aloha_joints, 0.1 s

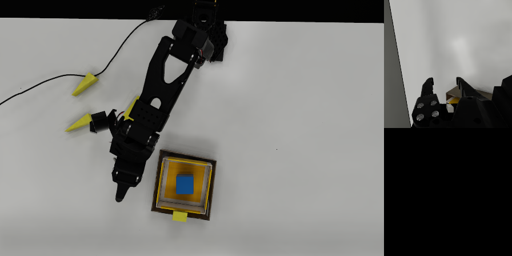R joints 21 7 -2 44 16, 290 -113 112, 61 -23 -76, -77 6 -63, 35. Camera 184 -2 738, -2 0 -100, -11 99 1
[0.373, 0.122, -0.036, 0.776, 0.279, 0.30]

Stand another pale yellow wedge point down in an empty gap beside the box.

[0.464, 0.131, -0.054, 0.846, -0.074, 0.31]
